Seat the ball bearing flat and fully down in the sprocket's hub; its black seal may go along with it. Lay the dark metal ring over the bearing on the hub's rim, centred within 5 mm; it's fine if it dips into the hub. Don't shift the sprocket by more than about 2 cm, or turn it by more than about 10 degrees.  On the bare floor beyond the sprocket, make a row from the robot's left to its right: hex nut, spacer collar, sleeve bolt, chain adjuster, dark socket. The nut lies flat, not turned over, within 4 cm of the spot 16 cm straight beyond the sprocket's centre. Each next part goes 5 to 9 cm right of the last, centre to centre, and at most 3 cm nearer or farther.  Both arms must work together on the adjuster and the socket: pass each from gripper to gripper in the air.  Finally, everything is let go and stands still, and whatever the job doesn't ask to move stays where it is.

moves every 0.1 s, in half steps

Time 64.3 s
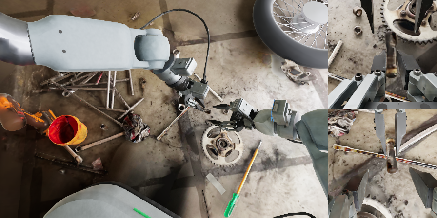C573 R542643291438572532546499589057e587568180 L538648296560575471456501410015e417547290

hold
hold
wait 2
R495504504499500498475
R491506509499500498475
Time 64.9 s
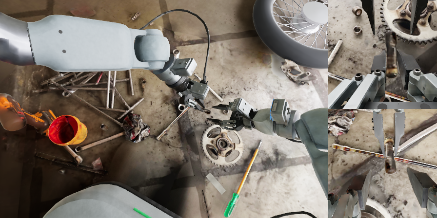C573 R542644291439572532545499589050e587568181 L538648296560575471456501410015e417547290

R489506510500500500482
R493506508
R498504505500500500467
R499502503500500500468
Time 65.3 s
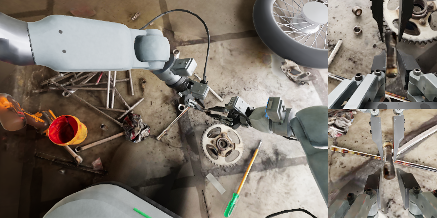C573 R540645293439572532545499589022e586569183 L538648296560575471456501410015e417547290

R500502500500500500479
R500500500500500500485
R500500500500500500485
R500500500500500500485
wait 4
L500500500500500500517
L500500500500500500517
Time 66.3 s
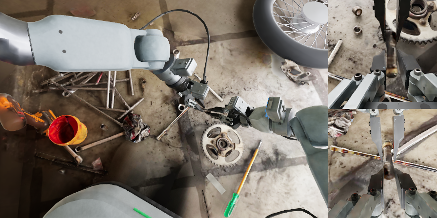C573 R540645293439572532545499589016e586569183 L538648296560575471456501410021e417547290

L500500500500500500515
L500500500500500500506
hold
hold
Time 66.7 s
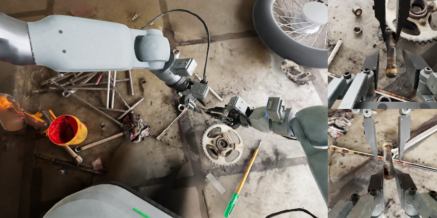C573 R540645293439572532545499589016e586568182 L538648296560575471456501410032e417546290

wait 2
R518502492 L488486508
R536506483 L475472514
R562512478498514501490 L460474527506510504510
R571516478498526501490 L455480532511520506510
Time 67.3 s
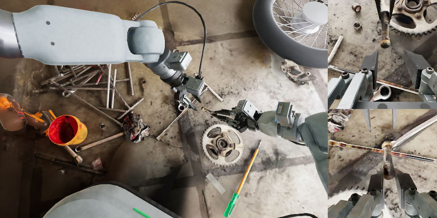C573 R548646291440572536550499586016e588568179 L532644298557577470451502413037e414543291

R559514479500524500490 L462486531511520506508
R557512485501524502490 L456498534512518508500
R564514490503528501490 L453508537513522509500
R565518488500526500490 L455510536512520508500
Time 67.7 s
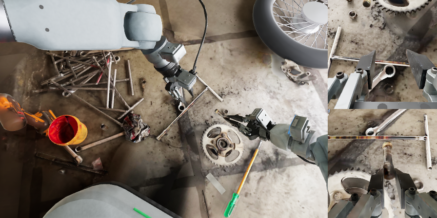C573 R560650288447571546565499576016e588567169 L524644304549582469439507421041e414539294

R562518487500526500490 L456514538512518508500e503494505
R569518492501528502490 L451518536512520508500
R565520488500526500490 L458514537511518506500
R566520489500526500490 L458514537512520508500
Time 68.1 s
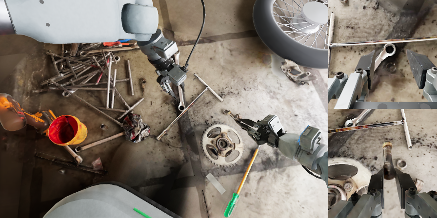C573 R572653286456571556578498563016e586568164 L515647311540586470427510432041e415537295

R570520490501528502490 L453518537513522509500
R567520489500526500490 L459516535510518508500
R567522487500526500490 L457516535510518508500
R568524490501528502490 L453518537512522508500
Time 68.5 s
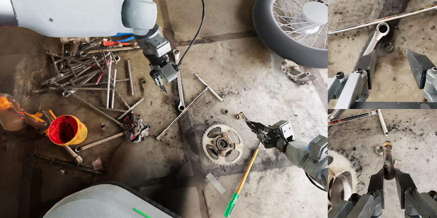C573 R585657285467570563588498547016e584568160 L507650317531591472417511445041e416535297

R564524490500526500490 L456516534512520508500
R557534489500526500490 L454516534510520508500
R556542492501530502490 L453516537512522508500
R548544489499526503490 L455516536512518508500
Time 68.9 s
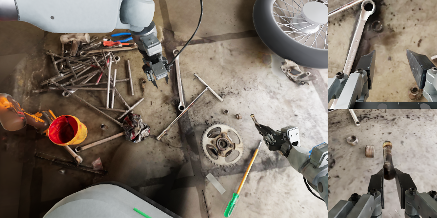C573 R596664283480570569595499530016e581570159 L498654323522594475409510459042e418534298

R529548491499518503490 L453516537512520508500e502502499
R520552495500512500490 L445518543513526509500e502504499
R510540498500508500490 L462514531510516507500
R508526498 L461516529510516507500
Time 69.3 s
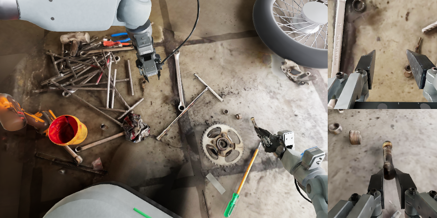C573 R599672282485570570597499522016e577573162 L489657330514597481404508474042e418534298

R503518501 L449520537513524509500
R503514501 L457516531510518508500
R502508499500500500517 L469514528510516507500
R501504497500500500517 L469516528510518507500
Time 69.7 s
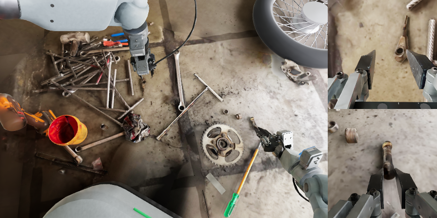C573 R600674283485569571598499522022e577573164 L481661336506599487401505488042e419533299

R498504496498500501515 L466516527509516505500
R499502498500500500505 L473512522506512504500
L480514514506508504500
L485516511503504503500
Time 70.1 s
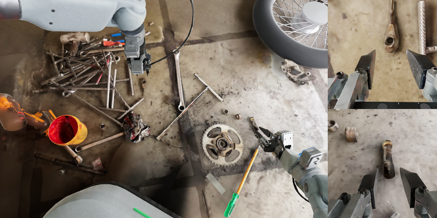C573 R600674283485569571598499522031e577573164 L477663340503600491400502496042e419533299

L492516506503504501500
L487516506
L488510503501502502500e508492507
L494512501e512492508
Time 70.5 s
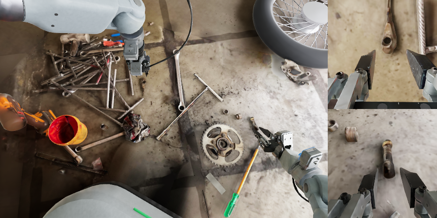C573 R600674283485569571598499522031e577573164 L475666340502600492400502499042e420533299

L497512503
L497508503
L495506504
L496508502
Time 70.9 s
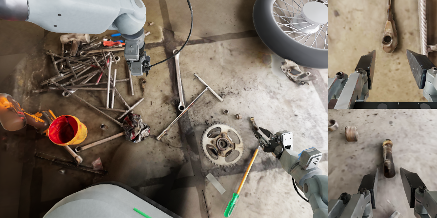C573 R599674283485569571598499522031e577573164 L475667341502600492400502498042e422533300

L497506499
L496504500
L496502500
L496502500
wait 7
R501484493 L499514498
R502470486 L503530497
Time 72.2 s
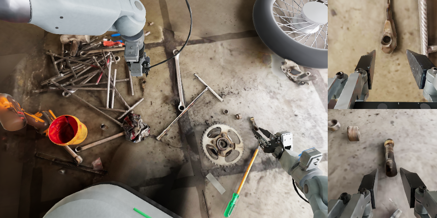C573 R599674282485569570598499522031e577573163 L475669341502600493400502498042e422534299

R502444486 L504540494
R499426489 L503540497500498500500
R497440497 L496526500
R491442504 L496518502
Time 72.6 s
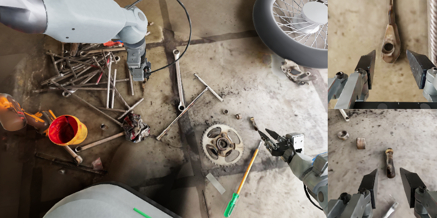C573 R599664279485570570598499522031e579570154 L475676340502600492400502498042e426538298

R483434506 L501516502
R490446507 L502512499
R490458511 L500506500500500500460e512494508
R490466507 L501502502500500500460e510490508
